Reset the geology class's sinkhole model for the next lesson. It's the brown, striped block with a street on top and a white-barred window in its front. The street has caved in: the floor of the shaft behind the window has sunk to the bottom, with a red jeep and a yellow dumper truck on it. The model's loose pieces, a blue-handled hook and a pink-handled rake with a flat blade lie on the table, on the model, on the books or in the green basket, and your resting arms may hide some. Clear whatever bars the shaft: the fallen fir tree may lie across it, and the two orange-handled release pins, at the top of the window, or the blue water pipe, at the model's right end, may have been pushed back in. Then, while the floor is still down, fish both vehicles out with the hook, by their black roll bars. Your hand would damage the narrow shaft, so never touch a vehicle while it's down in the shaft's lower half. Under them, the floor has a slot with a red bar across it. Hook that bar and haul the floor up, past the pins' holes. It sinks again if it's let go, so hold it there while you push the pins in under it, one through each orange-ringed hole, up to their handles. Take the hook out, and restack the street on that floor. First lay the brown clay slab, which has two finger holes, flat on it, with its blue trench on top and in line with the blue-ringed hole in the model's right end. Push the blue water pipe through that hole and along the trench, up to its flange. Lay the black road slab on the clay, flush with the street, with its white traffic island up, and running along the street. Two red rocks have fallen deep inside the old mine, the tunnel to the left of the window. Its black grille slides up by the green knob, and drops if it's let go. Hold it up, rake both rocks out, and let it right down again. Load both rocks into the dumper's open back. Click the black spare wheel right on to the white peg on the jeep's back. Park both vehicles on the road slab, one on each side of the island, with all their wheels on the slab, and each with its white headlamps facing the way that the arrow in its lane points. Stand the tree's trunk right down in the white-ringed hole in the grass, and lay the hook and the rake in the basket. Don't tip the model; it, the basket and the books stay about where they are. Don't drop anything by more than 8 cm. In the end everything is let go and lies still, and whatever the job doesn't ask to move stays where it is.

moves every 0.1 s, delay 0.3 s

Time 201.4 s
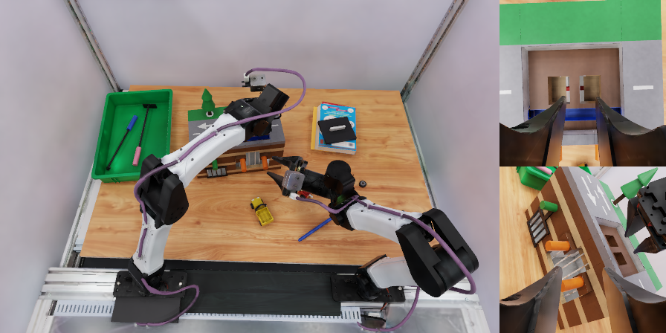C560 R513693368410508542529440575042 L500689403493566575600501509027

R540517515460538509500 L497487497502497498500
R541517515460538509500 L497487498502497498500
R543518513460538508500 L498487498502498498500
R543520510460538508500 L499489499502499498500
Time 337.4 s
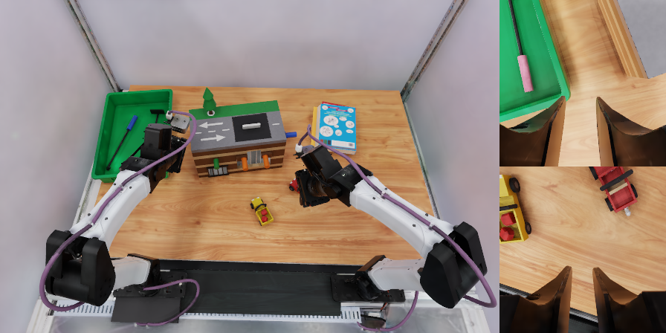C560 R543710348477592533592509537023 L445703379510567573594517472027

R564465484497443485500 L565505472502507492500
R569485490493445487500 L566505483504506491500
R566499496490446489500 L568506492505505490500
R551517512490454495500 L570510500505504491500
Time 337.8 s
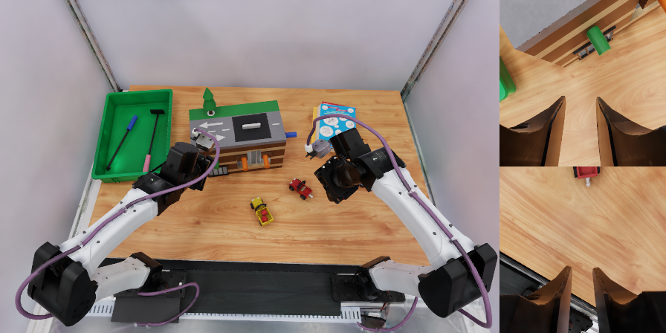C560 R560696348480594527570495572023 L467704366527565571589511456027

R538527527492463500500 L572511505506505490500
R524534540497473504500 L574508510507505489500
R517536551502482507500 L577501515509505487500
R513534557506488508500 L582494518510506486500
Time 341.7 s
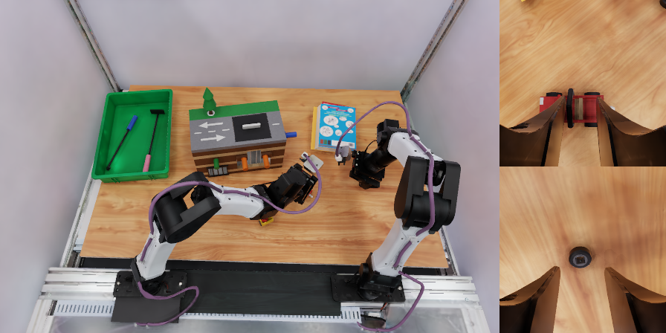C560 R591733377475596509526498597046 L544725371562545564572499431027

R497516495496500500500 L495502506
R497514495496500500500 L495503505
R498509497 L496503503
R500503499 L498503501
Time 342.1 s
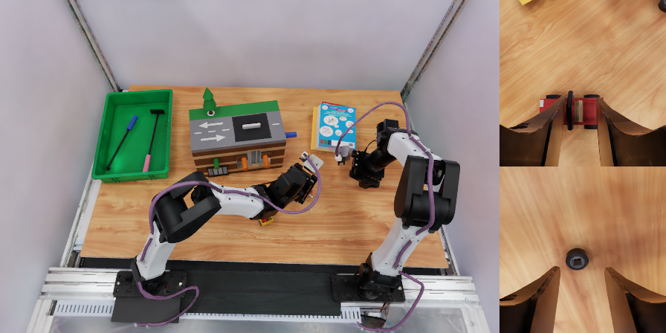C560 R591734377475596508526499597046 L544725372562544565573499431027

L499503499
L499503499
L499502499
L499502499
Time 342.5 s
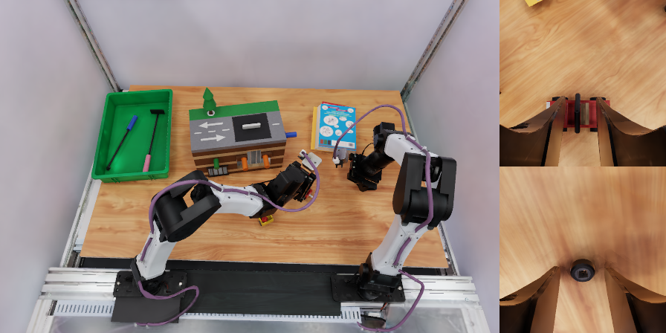C560 R590737376475597507526500597046 L543725373561544565573499432027

L499502499
L499502499
L499502499
L499502499
L499502499
L499502499
L499502499
L499502499
R500499500500500500460 L499502499500501500472
R500499500500500500460 L499502499500501500472
R500499500500500500467 L499501499500501500483
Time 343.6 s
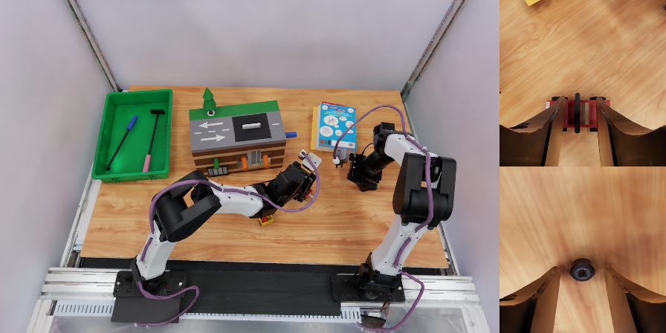C560 R590737376475597506526500597046 L543725373561544565573499432027

R500499500500500500479
R500499500500500500479
R500499500500500500479
hold
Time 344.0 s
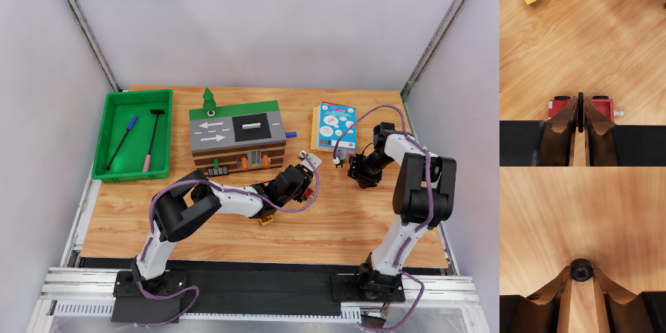C560 R590737376475597506526500597023 L543725373562544565573500431005

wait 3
R500488500 L499489500
R500478500 L499477500
R489462497503502507490 L498457504496499499496
R479447499507504514490 L497438508493499497496
R463439495511508524490 L494418512485498492496
R450438492512510533490 L492405513478497487496
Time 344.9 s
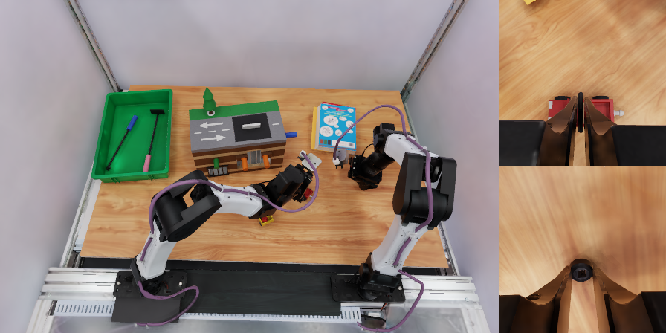C560 R590735374475597503526504596023 L542725372562546564572500431005

R441442488512511539490 L483417501467496487496
R437448483510511543490 L475437487458497489496
R436451481509511545490 L471468482457495492496
R435448485510511545490 L470490483459493494496
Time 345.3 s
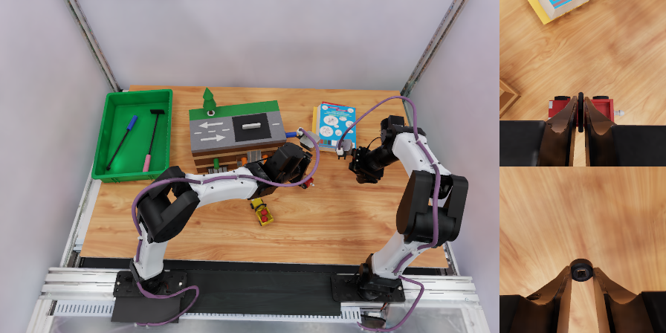C560 R580717373456588518532497595023 L540703379563550558574483434005

R436444490512511545490 L477499489470491496496
R437440494514511545490 L486498496481491496496
R440444498513508542490 L497490498491494495496
R444448501512506538490 L503485499496497495496
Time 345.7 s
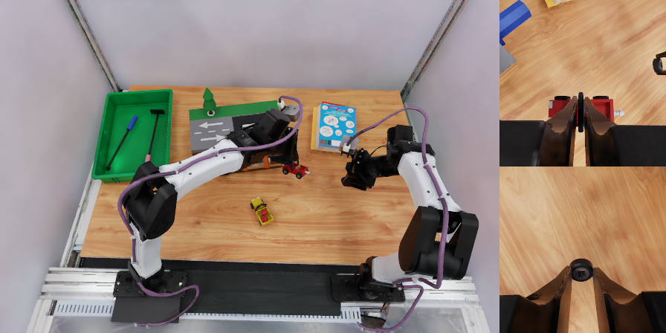C560 R564706364431566531545505589023 L530700379562566542577458452005

R452462511510503528490 L505484499499498496496
R458475518508501520490 L506485498500499496496
R469484521507500513490 L505485499500499497496
R480490522507502508490 L505485499500499497496
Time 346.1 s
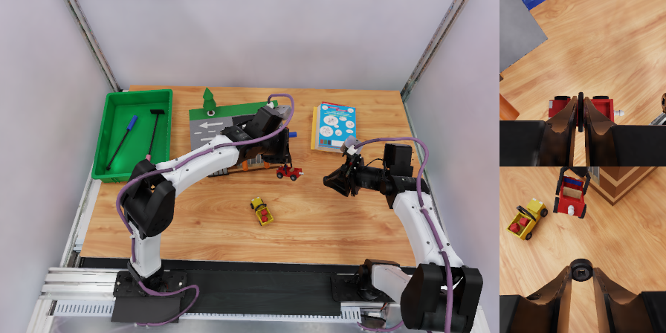C560 R548696359418538544552513585023 L528701378561568540579454459005

R490491518507503504490 L504485500
R495491515507502503490 L504486501
R498491511506501502490 L503489501
R499493509505501501490 L501494499
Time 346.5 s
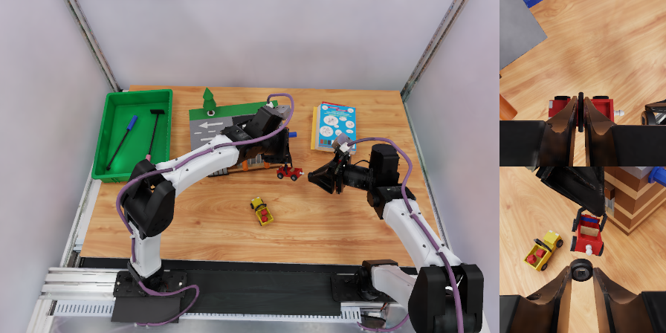C560 R540695362415529544550518585023 L528700378561568540579452461005

R499495508505500501490 L500497499
R499496508505500500490 L500498499
R499496507504500500490 L500498499
R499497505503500500490 L500498499
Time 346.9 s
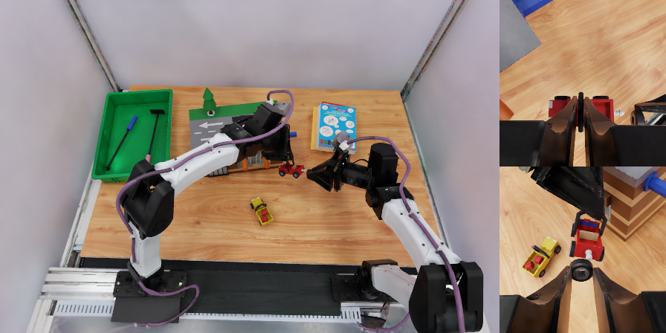C560 R539694364415528545550517585023 L529698379562567540578451461005

R499496503 L500498499
R499497501 L500498499
L500498499
L500498499
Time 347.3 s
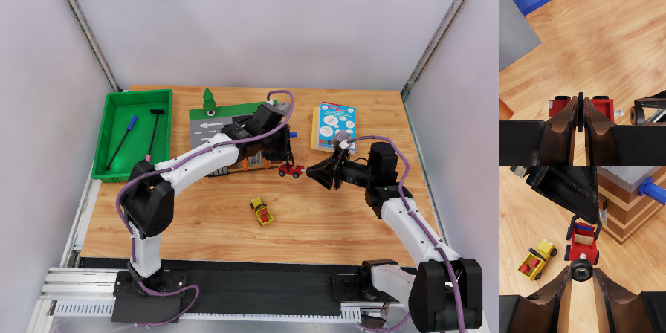C560 R539693365415526546551514585023 L529698379562567540578451461005

L500498499
hold
hold
hold
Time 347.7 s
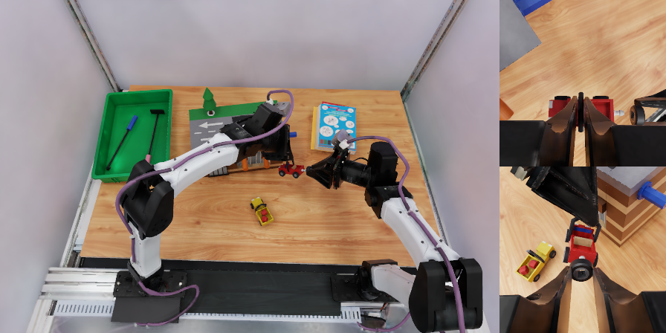C560 R539693365415526546550514585023 L529697379562567541578451461005

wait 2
R500501500
R500502500
R500503500
R500504500
R499505501
R498506501
R498506502
R498506502
R498507502
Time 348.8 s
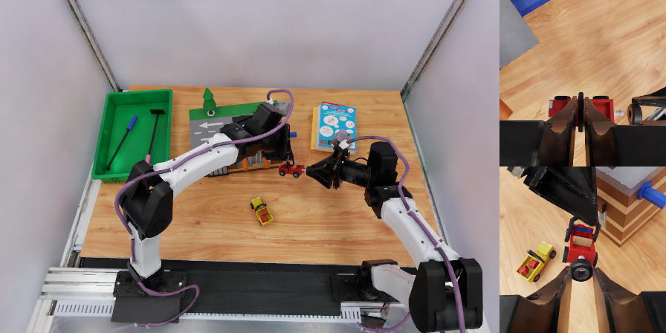C560 R539693365415526546550513585023 L529697379562567541578451460005

R497507501
R497507501
R497507502
R496507503
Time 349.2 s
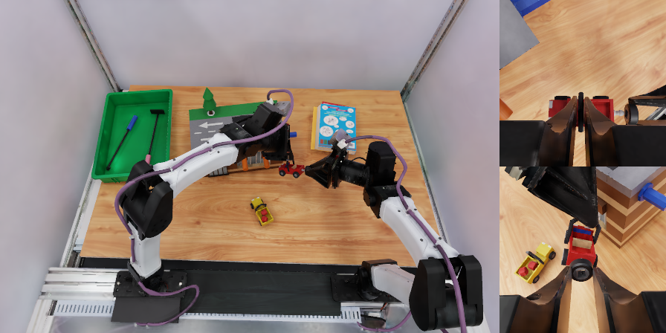C560 R538693366415526546550513586023 L529697379562567541578451460005

R494508503
R493509503
R493509503 L503500498
R495508502 L504499498
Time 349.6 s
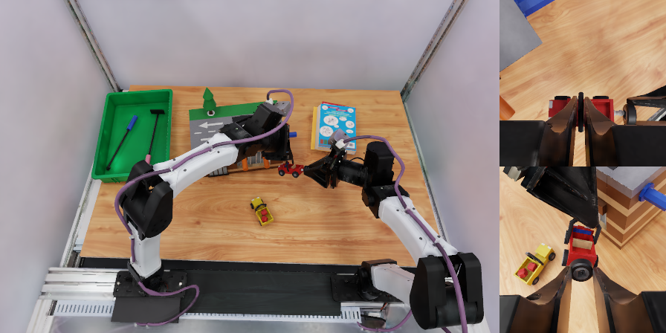C560 R537694367415526546550514585023 L528697379561567541579452461005

R497506501 L506498497500502498496
R498505500 L507497496500502497496
R498505500 L507497496500502497496
R498505500 L507497497500502497496
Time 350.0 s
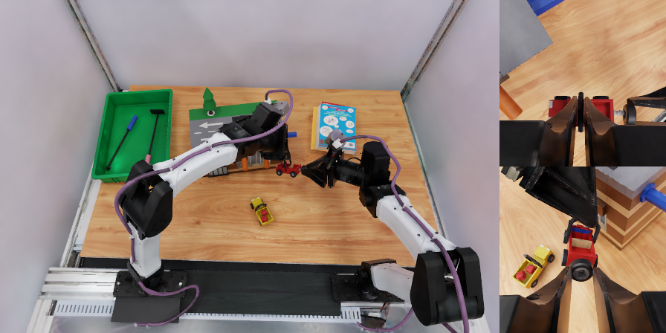C560 R536695367415526546551514585023 L527698380560568542580454461005

R498504500 L507496497500502497496
R498503501 L507495497500502497496
R499502501 L507495497500502497496
R499502500 L507495497500502497496
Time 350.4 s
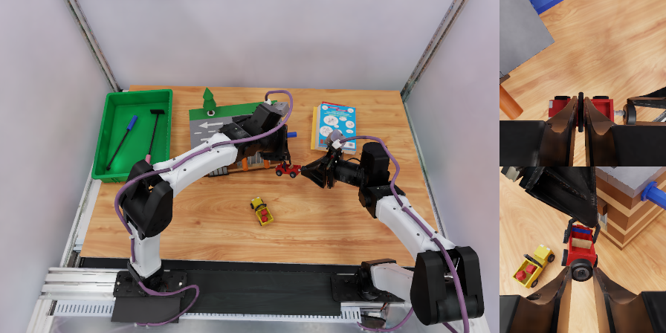C560 R536695367415526546551514585023 L527699380560569542580454462005

R499502500 L507495497500502497496
R499502500 L507495497500502497496
R499502500 L507495497500502497496
R499502500 L507495497500502497496
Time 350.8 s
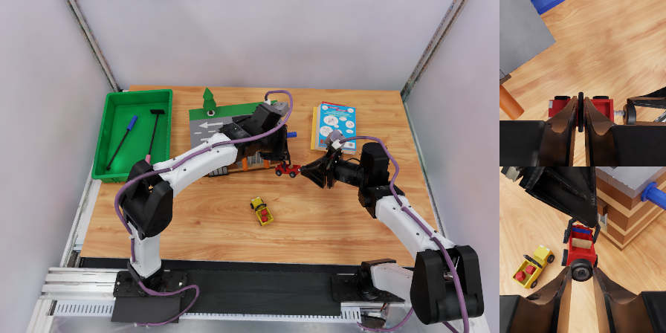C560 R536696367415526546551514585023 L526699380559569542580454462005

R499502500 L507495497500502497496
R499502500 L507495497500502497496
R499502500 L507495497500502497496
R501501499 L507495497500502497496
R504500498 L507495497500502497496
R506498496 L507495497500502497496
R508497495 L507495497500502497496
R510496493 L506496497499502497496
R510497491 L503498497
R509499492 L501500497
R508500493 L499501499
R506502495 L497502500
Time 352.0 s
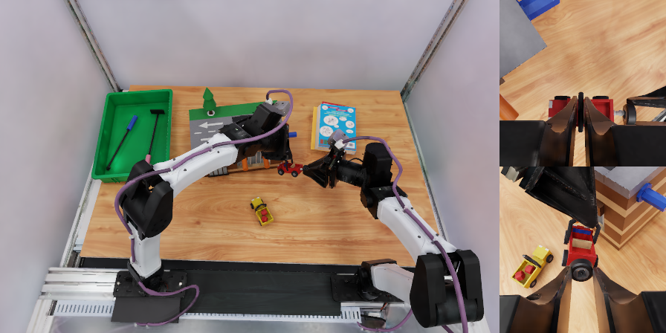C560 R538694367415525547551513585023 L529697380563566542578452459005

R506502496 L496502502
R505502497 L495502502
R505502497 L496502502
R505503497 L496502502
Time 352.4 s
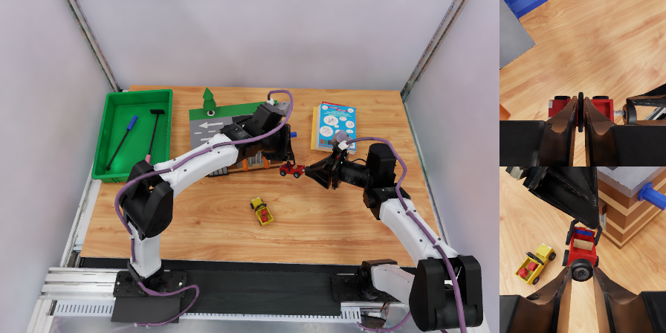C560 R538693366415524546550513585023 L529697379564566540577450459005

R505502498 L496501502
R504502498 L496501503
R502501498 L496501504501498502496
R502498501 L493502508503497503496
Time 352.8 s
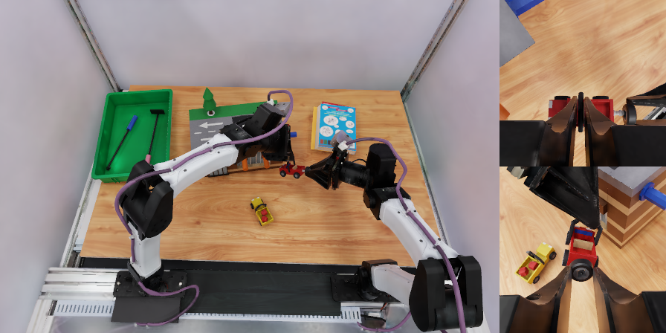C560 R539694365415525546550513586023 L529697378564566539576450460005

R502497502 L492502509503497504496
R502497502 L492502509503497504496
R502497502 L492502509503497503496
R502498502 L492502509502497503496
